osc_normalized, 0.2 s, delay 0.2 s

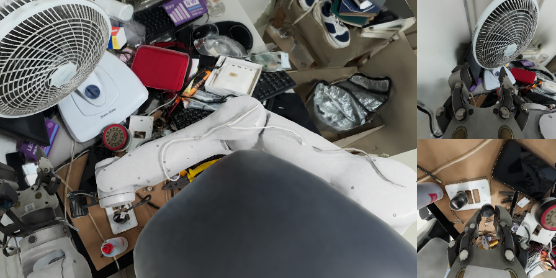R 382 169 72, 13 23 -97, 91 -41 2, 28. L 474 210 413, 96 -26 -4, -26 -97 0, 60. Camera 166 -6 1009, 18 -15 -97, -63 -78 0

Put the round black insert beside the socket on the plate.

[0.003, 0.022, -0.076, -0.003, 0.004, -0.004, 0.76, 0.000, 0.000, 0.000, 0.000, 0.000, 0.000, -0.03]
